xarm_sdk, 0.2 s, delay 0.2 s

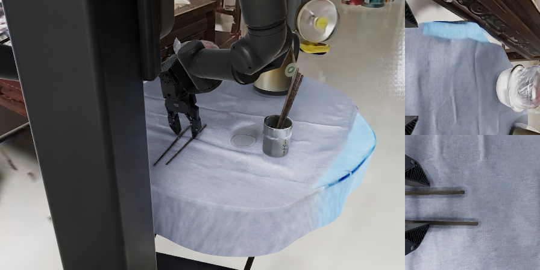R 306 -6 12, 26 -3 -97, -12 -99 0, 52. L 256 231 127, 80 -10 -60, -15 -99 -3, 108. Camera -816 -412 729, 81 26 -52, 31 -95 0
right.set_servo_cartesian([305.8, -5.6, 12.4, 179.9, -15.0, -6.9])
right.set_gripper_position(409)
left.set_servo_cartesian([255.8, 230.7, 127.2, -177.4, -53.3, -10.7])
left.set_gripper_position(850)

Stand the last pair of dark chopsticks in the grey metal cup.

right.set_servo_cartesian([306.7, -3.8, 15.7, 180.0, -15.2, -7.0])
right.set_gripper_position(0)
